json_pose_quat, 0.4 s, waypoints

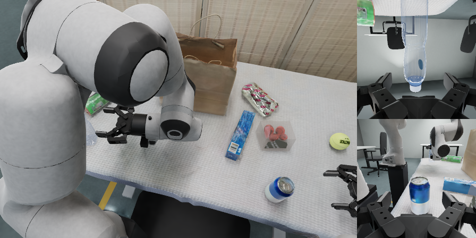R 299 -375 133, -19 97 -17, 98 19 0, 85. L 309 365 159, -19 98 0, -98 -19 0, 85. Camera -15 6 811, 52 15 -84, 28 -96 1
{"right": {"position": [0.299, -0.375, 0.133], "rotation": [0.496, -0.488, -0.591, -0.408], "gripper": 0.085}, "left": {"position": [0.309, 0.365, 0.159], "rotation": [0.451, -0.545, 0.449, 0.545], "gripper": 0.085}}

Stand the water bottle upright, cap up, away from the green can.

{"right": {"rotation": [0.496, -0.486, -0.592, -0.409]}, "left": {"position": [0.308, 0.353, 0.161], "rotation": [0.451, -0.547, 0.447, 0.546]}}
